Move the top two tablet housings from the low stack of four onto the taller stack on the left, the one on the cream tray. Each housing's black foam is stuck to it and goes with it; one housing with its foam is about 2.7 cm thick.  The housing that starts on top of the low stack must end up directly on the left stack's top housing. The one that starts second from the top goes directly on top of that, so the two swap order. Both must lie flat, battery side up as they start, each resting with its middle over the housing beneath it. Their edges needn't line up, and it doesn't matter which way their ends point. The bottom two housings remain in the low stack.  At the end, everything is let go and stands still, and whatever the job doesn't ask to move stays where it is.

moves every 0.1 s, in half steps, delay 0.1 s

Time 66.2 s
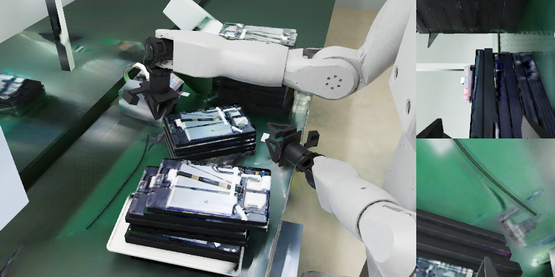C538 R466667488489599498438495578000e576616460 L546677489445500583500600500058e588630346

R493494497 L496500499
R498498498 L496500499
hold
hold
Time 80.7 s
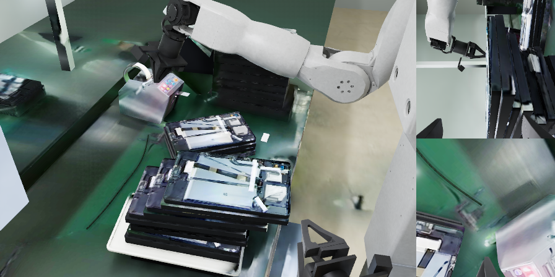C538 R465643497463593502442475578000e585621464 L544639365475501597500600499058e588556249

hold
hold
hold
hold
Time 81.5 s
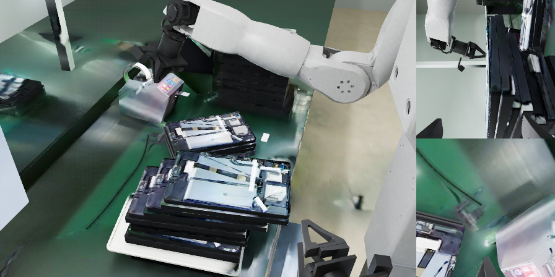C538 R465643497463593502442475578000e585621464 L544640365475501597500600499058e588556249

done
